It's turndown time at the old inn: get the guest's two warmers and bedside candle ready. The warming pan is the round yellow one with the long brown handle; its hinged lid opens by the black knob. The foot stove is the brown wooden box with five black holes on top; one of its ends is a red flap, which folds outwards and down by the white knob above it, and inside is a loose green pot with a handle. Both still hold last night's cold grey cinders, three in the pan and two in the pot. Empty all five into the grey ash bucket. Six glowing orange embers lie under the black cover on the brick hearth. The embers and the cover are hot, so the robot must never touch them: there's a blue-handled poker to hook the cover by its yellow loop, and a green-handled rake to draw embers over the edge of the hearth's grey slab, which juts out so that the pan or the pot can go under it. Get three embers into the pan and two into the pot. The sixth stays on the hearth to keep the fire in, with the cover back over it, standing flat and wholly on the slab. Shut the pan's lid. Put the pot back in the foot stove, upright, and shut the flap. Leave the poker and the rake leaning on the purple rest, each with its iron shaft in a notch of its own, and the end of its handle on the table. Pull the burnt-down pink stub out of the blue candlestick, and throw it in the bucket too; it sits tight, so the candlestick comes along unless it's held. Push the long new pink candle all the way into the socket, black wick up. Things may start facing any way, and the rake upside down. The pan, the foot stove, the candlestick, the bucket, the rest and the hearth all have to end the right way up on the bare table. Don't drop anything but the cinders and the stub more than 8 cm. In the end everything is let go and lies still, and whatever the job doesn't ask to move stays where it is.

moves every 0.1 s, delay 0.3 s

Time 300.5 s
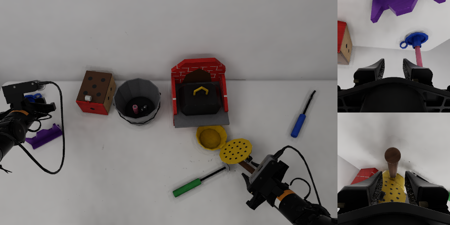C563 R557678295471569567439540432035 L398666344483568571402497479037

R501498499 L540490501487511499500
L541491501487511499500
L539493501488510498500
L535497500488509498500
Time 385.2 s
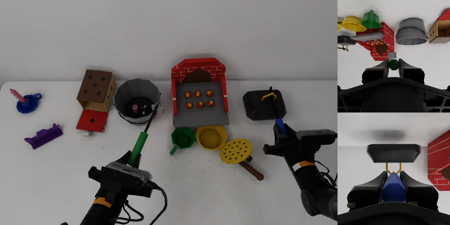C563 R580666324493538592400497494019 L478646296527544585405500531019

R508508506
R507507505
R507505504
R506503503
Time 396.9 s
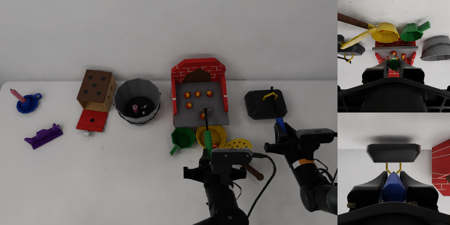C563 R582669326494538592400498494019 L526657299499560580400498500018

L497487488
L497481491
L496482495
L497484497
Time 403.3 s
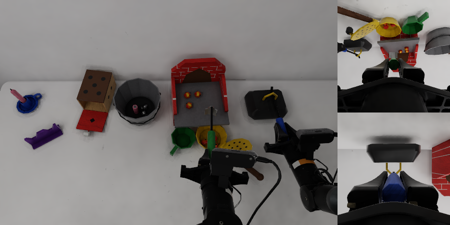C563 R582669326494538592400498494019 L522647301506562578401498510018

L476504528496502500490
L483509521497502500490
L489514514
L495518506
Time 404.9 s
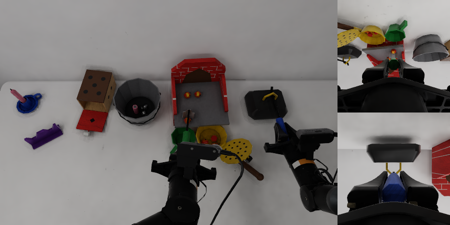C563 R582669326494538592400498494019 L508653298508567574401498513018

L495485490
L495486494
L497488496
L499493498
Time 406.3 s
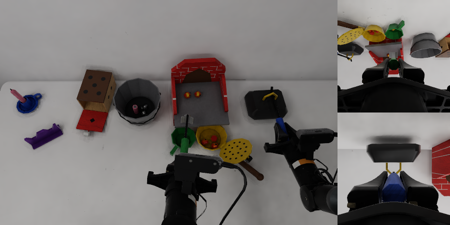C563 R582669326494538592400498494019 L507645294508566574401498512018

L506507545
L506506545499500500490
L506506544
L505506542
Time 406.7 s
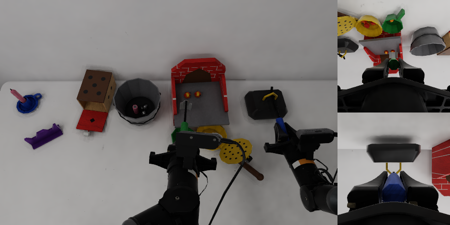C563 R582669326494538592400498494019 L508646308506567574401498510018

L504509533500500500490
L504513525
L503518515
L503521507
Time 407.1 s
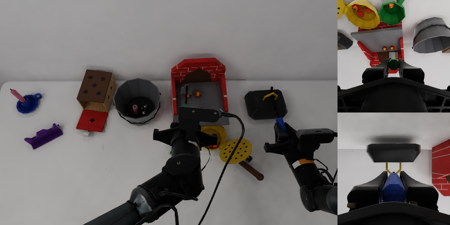C563 R582669326494538592400498494019 L509647321504567574400497509018

L503517500
L501513496
L499511486
L499508477
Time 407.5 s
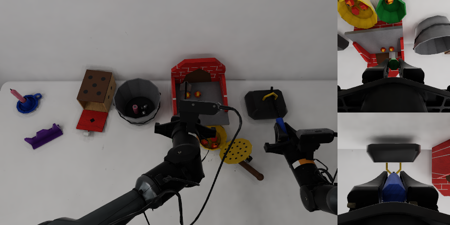C563 R582669326494538592400498494019 L509651324504567574400497508018

L499505467
L499502463
L498502461
L496502461500501499490
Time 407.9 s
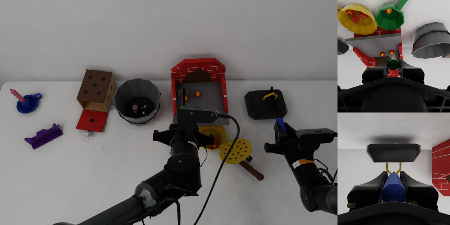C563 R582669326494538592400498494019 L508653317503568573400497508018

L495503466
L494503470
L494503475
L494503477
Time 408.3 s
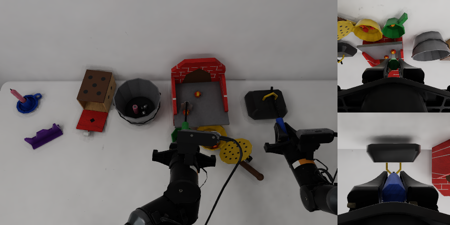C563 R582669326494538592400498494019 L508653304506568573400499510018

L494501480
L494499482
L494491487
L495484490
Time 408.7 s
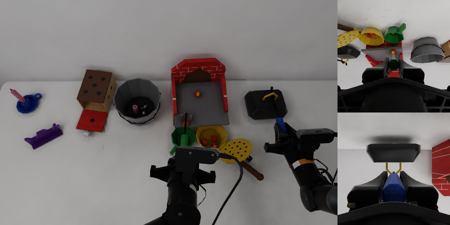C563 R582669326494538592400498494019 L508653296507568573400499510018

L495485494
L496487496
L498493498
L499497499
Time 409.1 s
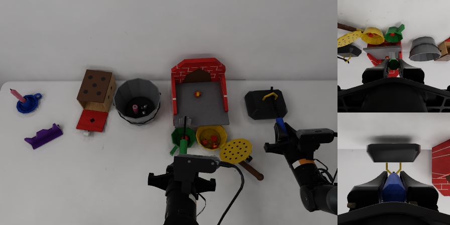C563 R582669326494538592400498494019 L507648293506567574400499509018

hold
hold
hold
L498497500499500499490
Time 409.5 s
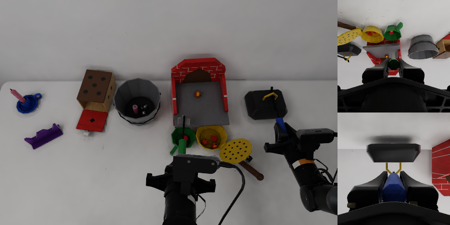C563 R582669326494538592400498494019 L506646292506567574400498509018

L496494501498501498490
L489485502496501493490
L483479503494502488490
L476475504493502484490
L474475503493503482490
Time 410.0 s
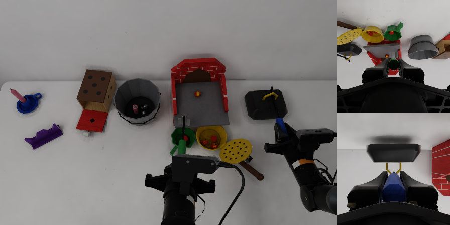C563 R582669326494538592400498494019 L505644292507568573400500510018

L472476503495504481490
L472476502497504481490
L472477503500503480490
L472477503502502480490
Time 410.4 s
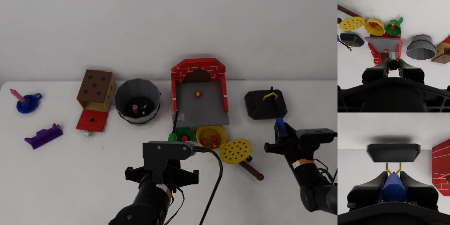C563 R582669326494538592400498494019 L496634293521570568403521509018

L470479504505500480490
L469480505507499480490
L467483506509497480490
L465485506511495481490
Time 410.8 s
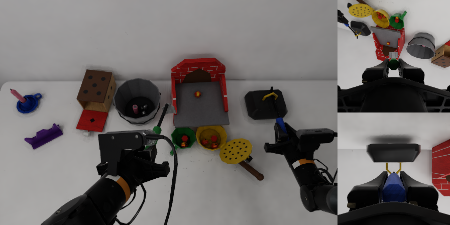C563 R582669326494538592400498494019 L486626294536564568409541510018

L463489507512492483490
L461493508513489484490
L460499509513487487490
L459504510513486490490
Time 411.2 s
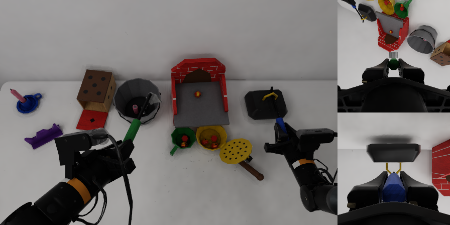C563 R582669326494538592400498494019 L474622295544550575419557510018

L460510509511485493490
L460513509510484496490
L460518508508483499490
L460520508506482501490
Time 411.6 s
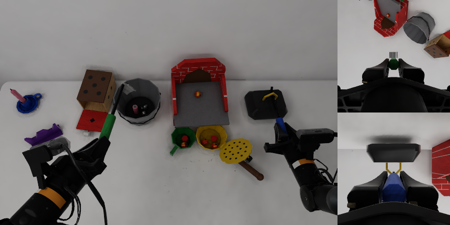C563 R582669326494538592400498494019 L461624297537537585424565505018

L460525508504482504490
L461529508501482507490
L462533508499482509490
L462534507497482511490
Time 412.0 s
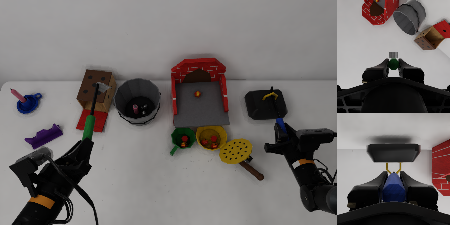C563 R582669326494538592400498494019 L451630298523531592424565497018

L464536505496483513490
L466537504494484515490
L467538503493485517490
L467538502492485519490
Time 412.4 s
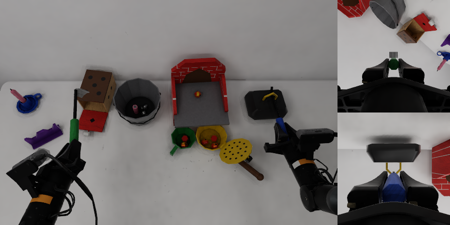C563 R582669326494538592400498494019 L441641301504536593420557481018

L467538501491485520490
L468537501490486521490
L470533501491487520490
L475527502492489518490
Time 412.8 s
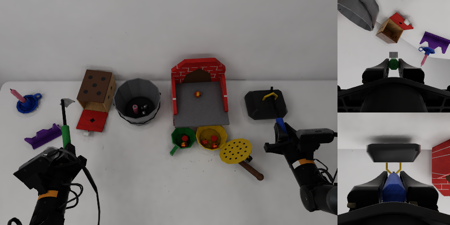C563 R582669326494538592400498494019 L432653301484544588415540465018

L479519502494491515490
L482515502496492514490
L485512501497493512490
L487510500497494510490
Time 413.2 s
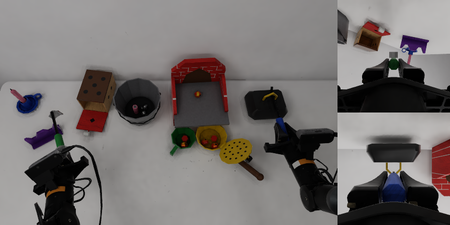C563 R582669326494538592400498494019 L425663301467550580414519452018

L488508500498495509490
L488507500498496508490
L489505500499496508490
L489505500499496508490
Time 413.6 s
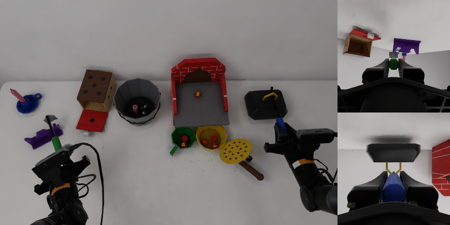C563 R582669326494538592400498494019 L423668301459551576415509448018

L489505500499496508490
L490503500499497506490
L492500500500498505490
L493498499501498504490
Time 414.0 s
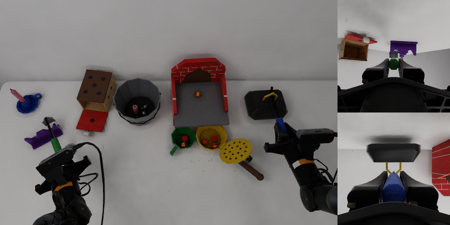C563 R582669326494538592400498494019 L421670302454551573416503446018

L493498499501498504490
L493498499501498504490
L493498499501498504490
L494498499501498503490
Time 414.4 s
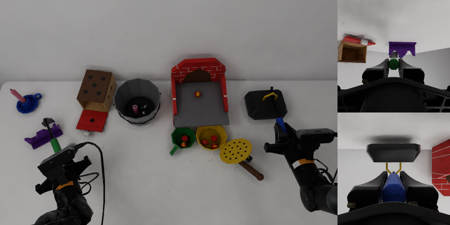C563 R582669326494538592400498494019 L421671302454551573416501446018

L496499499
L498500500
hold
hold
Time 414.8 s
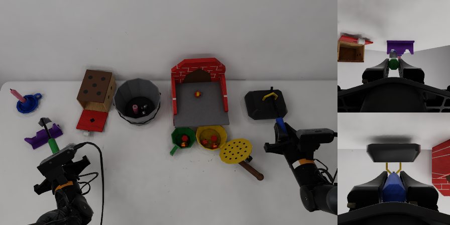C563 R582669326494538592400498494019 L420670302451548572417499444018

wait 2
L500503500
L501507500
L501516500501502500490
L503524500501503499490
